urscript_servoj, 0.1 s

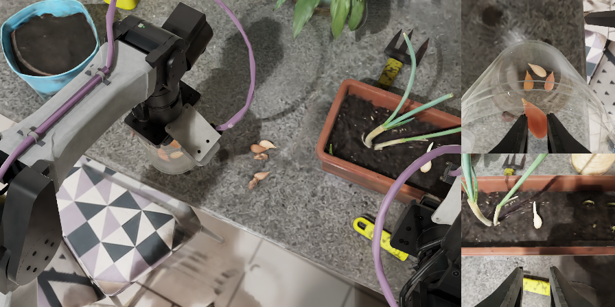R joints -18 47 42 -39 0 0, 253 -309 208, 69 -22 -69, -30 -95 0, 20. L joints -24 120 99 -71 0 98, 362 72 100, -3 1 -100, -85 52 3, 14. Camera 78 -56 854, 32 3 -95, 10 -99 0
servoj([-0.3121, 0.8256, 0.7327, -0.6720, -0.0061, 0.0039]) # right
rq_move(197) # right
servoj([-0.4129, 2.0992, 1.7316, -1.2378, -0.0040, 1.7040]) # left
rq_move(216) # left

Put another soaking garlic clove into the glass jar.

servoj([-0.4118, 2.1034, 1.6830, -1.1568, -0.0064, 1.6962]) # left
rq_move(218) # left
